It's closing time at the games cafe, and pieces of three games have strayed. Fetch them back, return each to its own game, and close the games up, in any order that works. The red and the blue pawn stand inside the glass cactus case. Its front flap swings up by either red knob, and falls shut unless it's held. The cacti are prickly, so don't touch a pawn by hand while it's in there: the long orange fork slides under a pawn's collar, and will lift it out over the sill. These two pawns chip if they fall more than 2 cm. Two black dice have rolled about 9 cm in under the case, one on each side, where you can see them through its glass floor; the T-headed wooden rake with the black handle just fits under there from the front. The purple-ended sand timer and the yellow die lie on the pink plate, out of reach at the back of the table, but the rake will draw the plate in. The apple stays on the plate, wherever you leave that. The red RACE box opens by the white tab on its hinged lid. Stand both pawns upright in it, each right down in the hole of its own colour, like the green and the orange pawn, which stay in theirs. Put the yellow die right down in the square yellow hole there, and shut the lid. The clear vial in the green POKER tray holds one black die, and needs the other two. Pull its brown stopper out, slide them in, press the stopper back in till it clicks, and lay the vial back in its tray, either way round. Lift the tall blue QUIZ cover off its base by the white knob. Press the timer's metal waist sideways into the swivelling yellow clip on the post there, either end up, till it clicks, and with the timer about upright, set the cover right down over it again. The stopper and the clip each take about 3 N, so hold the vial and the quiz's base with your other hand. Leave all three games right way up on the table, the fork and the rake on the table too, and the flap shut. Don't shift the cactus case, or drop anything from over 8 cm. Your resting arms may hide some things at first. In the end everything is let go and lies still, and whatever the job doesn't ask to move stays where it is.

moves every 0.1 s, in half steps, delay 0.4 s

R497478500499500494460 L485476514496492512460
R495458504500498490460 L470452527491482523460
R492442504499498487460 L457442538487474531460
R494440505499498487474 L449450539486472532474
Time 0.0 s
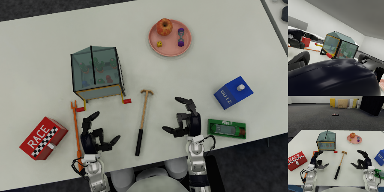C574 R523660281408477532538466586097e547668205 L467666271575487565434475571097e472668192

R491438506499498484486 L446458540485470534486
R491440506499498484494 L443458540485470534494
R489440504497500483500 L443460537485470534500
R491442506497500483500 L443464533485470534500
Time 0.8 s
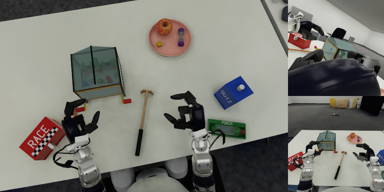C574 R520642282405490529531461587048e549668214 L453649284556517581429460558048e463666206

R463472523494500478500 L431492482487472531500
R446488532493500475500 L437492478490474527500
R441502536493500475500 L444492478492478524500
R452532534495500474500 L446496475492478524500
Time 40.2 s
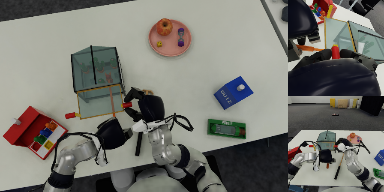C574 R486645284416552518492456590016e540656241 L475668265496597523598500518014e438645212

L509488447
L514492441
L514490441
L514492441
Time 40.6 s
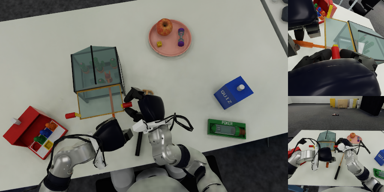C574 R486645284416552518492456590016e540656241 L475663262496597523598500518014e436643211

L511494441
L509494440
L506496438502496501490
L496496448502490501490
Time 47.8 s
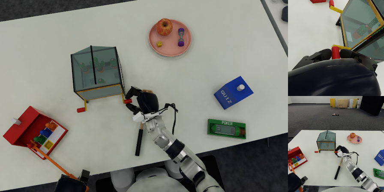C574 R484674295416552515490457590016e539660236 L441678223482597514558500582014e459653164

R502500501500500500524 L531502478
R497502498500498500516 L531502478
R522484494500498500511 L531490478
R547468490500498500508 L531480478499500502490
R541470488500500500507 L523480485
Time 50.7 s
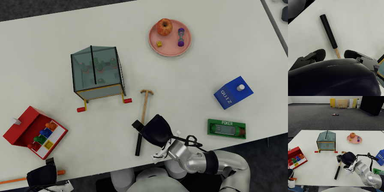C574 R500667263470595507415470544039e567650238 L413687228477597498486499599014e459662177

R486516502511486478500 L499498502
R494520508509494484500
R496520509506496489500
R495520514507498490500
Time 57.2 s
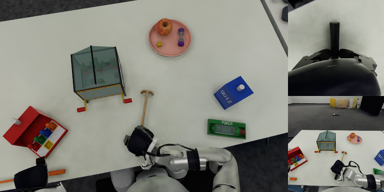C574 R495687260503598521401499515016e558652242 L413672229477597498486499599034e454659177

R508500556542500494490
R509502559545500493490
R512504558544500490490
R511502560544502490490
R510502540529502494490
R507500520515500496490
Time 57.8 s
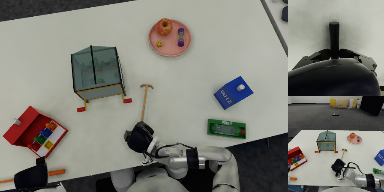C574 R495686266504593537401498514016e558652242 L413672229477597498486499599034e454659177

R510458517504502498490
R517416527
R526398549498504499490
R531406563494504501490
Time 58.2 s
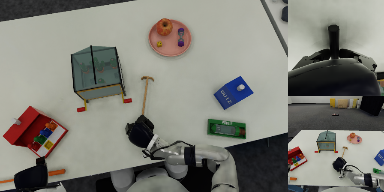C574 R496686274506583556401498514016e557651243 L413672229477597498486499599034e454659177

R537442572493506500490
R535468573494504501490
R537486577496506502490
R531490560497506500490
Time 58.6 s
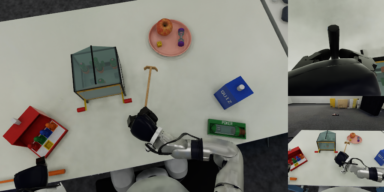C574 R500673281508581558401499515016e561644247 L413672229477597498486499599034e454659177

R528498553499506502490
R528502556
R534506565500508500490
R533506567499508502490
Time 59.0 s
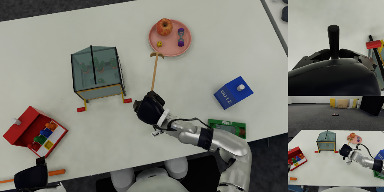C574 R505667293509583555401500516016e563638250 L413672229477597498486499599034e454659177

R523502547499506502490
R522510538499506502490
R518516533
R518518533
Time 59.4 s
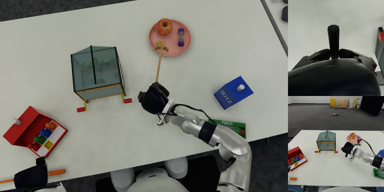C574 R509669301510584554402500518016e563636250 L413672229477597498486499599034e454659177

R517512525
R515510521
R513508519500506500490
R513510519
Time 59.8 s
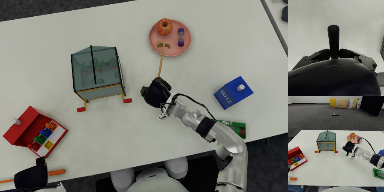C574 R511672307509584553402499518016e560637251 L413672229477597498486499599034e454659177

R515508521
R514508518
R514508518
R514506518
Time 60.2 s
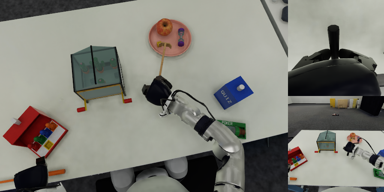C574 R512675309509584553402499519016e558638252 L413672229477597498486499599034e454659177

R512504514
R511498513
R507494510
R507494508
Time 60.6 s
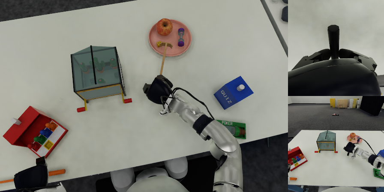C574 R513677311509585552402498520016e557638252 L413672229477597498486499599034e454659177

R507492508
R506492509
R507494508
R506498505
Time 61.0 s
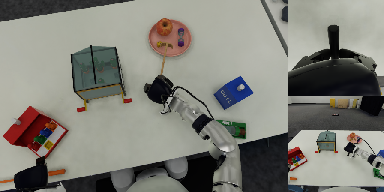C574 R514678311509585552402498520016e556639252 L413672229477597498486499599034e454659177

hold
hold
hold
Re496526489
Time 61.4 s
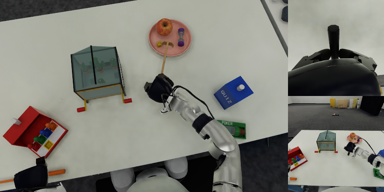C574 R514677312510584553402499521016e556639252 L413672229477597498486499599034e454659177

Re487550478
R502496504e471564471
R508490509e468548476
R518504503498504496490
R514526491492504494490
R501538478486500495490
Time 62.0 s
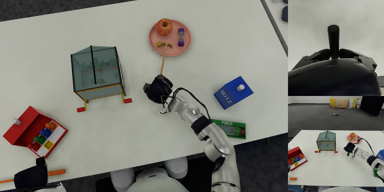C574 R513677312509584553402498520016e555643250 L413672229477597498486499599034e454659177

R494530481490498497490
R494516488493498500490
R498508496
R500504497
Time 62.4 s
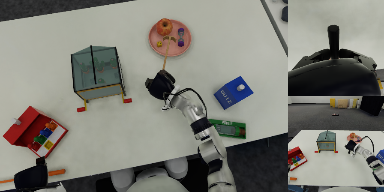C574 R515674314511582555403498523016e552647249 L413672229477597498486499599034e454659177

R501504498
hold
hold
hold
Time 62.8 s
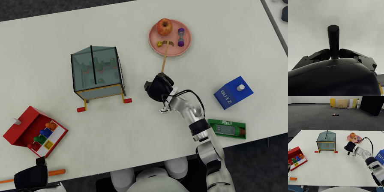C574 R515677313511584553402499522016e551648248 L413672229477597498486499599034e454659177

R500512500
R500522500
R500528500
R502532501
R502534501
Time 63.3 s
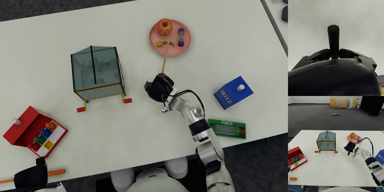C574 R515677312511585552402499522016e551648248 L413672229477597498486499599034e454659177

R502534501e496490509
R504518491498498499490e513494502
R505506479497496500490
R504498468499494502490
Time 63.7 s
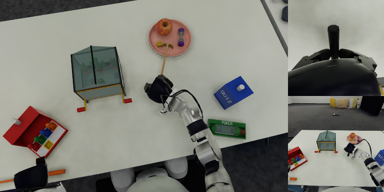C574 R514682312511585552402499522016e550649247 L413672229477597498486499599034e454659177

R500496463498492503490
R500496460496492502490
R501496458496492502490
R502498460496494502490
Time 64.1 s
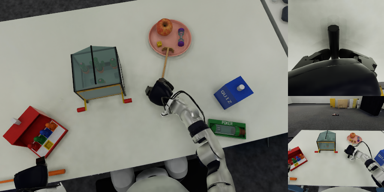C574 R516685310511585551402500521016e552649247 L413672229477597498486499599034e454659177

R502498460496494502490
R508498446496492502490
R511498431495488504490
R514496423495486504490e554502458
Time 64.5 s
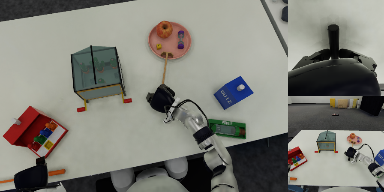C574 R517685303509586550401500517016e558652242 L413672229477597498486499599034e454659177

R511494424495486504490e551496458
R511496421495486504490
R512498419493486502490
R517498420493488502490
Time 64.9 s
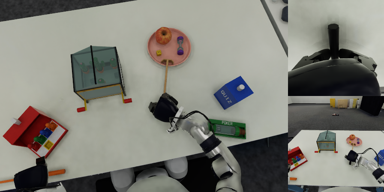C574 R519686293506587548401501512016e565654236 L413672229477597498486499599034e454659177

R519496424495488504490
R520496425496488502490
R523496425496488502490
R525496426496488502490
